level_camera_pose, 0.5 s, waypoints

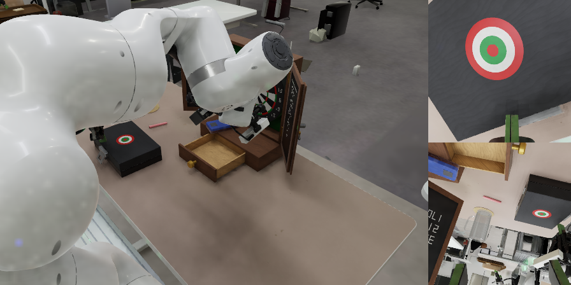R -21 433 756, -37 69 63, -68 26 -69, 72. L -368 634 914, 2 96 29, 17 28 -94, 0. Camera 720, 0 58 82, 100 0 0
R495608439463569563432526431072 L408659478502596529517528406000

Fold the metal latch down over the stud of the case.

R495608439463569562432526431072 L408659469495590544549540423000
